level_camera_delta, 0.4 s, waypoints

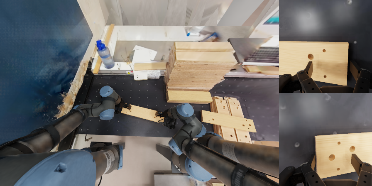R 167 782 163, -26 96 7, -93 -26 24, 73. L -133 783 239, 25 97 -6, -93 26 25, 75. Camera 811, -1 90 45, 100 1 0

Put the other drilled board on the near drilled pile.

R495501501 L507501498500500500499
